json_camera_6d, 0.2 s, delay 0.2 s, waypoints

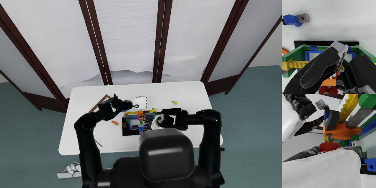R 4 166 1139, -78 -38 50, 25 54 81, 42, tips -18 134 188, -13 186 188, -25 143 149, -46 148 144, -68 151 138. L -6 90 1189, -7 41 91, 99 -5 10, 15, tips 45 121 189, 45 178 194, 49 130 149, 69 134 140, 89 138 129. Camera 1182, -1 -57 -82
{"right": {"position": [0.004, 0.166, 1.139], "rotation": [0.570, -0.755, 0.323, 0.254, 0.536, 0.805], "gripper": 0.042, "thumb": [-0.018, 0.134, 0.188], "index": [-0.013, 0.186, 0.188], "middle": [-0.025, 0.143, 0.149], "ring": [-0.046, 0.148, 0.144], "little": [-0.068, 0.151, 0.138]}, "left": {"position": [-0.006, 0.090, 1.189], "rotation": [-0.085, -0.909, 0.408, 0.994, -0.050, 0.096], "gripper": 0.015, "thumb": [0.045, 0.121, 0.189], "index": [0.045, 0.178, 0.194], "middle": [0.049, 0.130, 0.149], "ring": [0.069, 0.134, 0.140], "little": [0.089, 0.138, 0.129]}}

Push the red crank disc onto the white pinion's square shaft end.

{"right": {"position": [0.004, 0.162, 1.140], "rotation": [0.554, -0.768, 0.321, 0.265, 0.528, 0.807], "gripper": 0.000, "thumb": [-0.018, 0.134, 0.188], "index": [-0.013, 0.186, 0.188], "middle": [-0.025, 0.143, 0.149], "ring": [-0.046, 0.148, 0.144], "little": [-0.068, 0.151, 0.138]}, "left": {"position": [-0.007, 0.090, 1.189], "rotation": [-0.086, -0.909, 0.407, 0.995, -0.057, 0.083], "gripper": 0.000, "thumb": [0.045, 0.121, 0.189], "index": [0.046, 0.178, 0.194], "middle": [0.049, 0.130, 0.148], "ring": [0.069, 0.134, 0.140], "little": [0.089, 0.138, 0.129]}}
